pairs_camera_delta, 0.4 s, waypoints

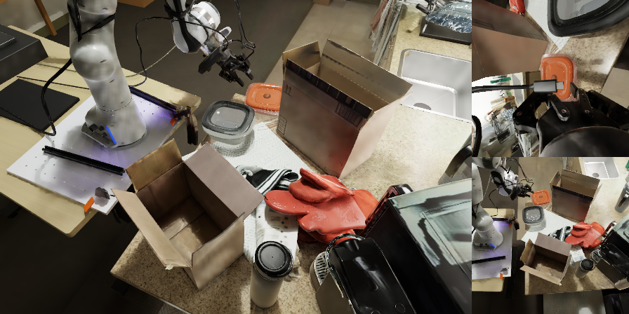R 43 -303 1205, 70 62 35, -64 33 70, 50. Camera 845, 0 -64 -77

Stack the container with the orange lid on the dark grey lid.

position x=-6 y=+6 z=+18 rotation rx=+1.9 ry=-2.2 rz=-0.1 grip=+1
